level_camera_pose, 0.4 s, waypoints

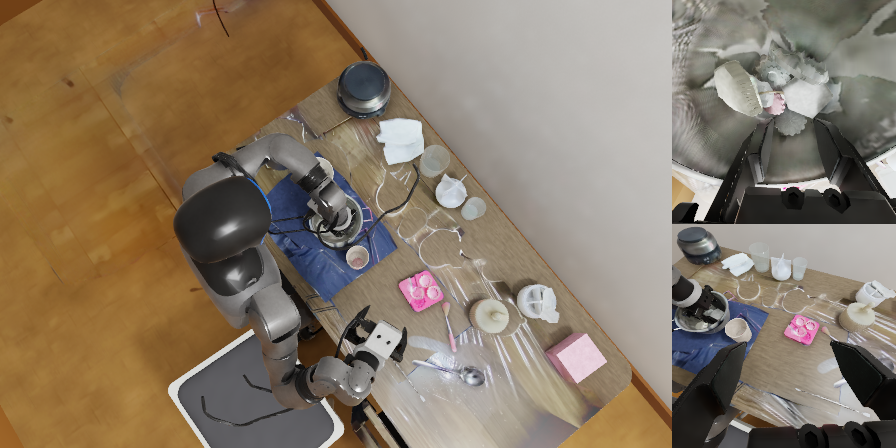R 101 977 2, 41 58 70, 85 3 -52, 82. L 24 1153 236, 20 98 -3, 67 -11 74, 40. Camera 1182, 0 98 21, 100 0 0
R525744250541558570585503448082 L506788309520598497567489574040

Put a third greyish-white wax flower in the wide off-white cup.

L506789308520598496567489573040
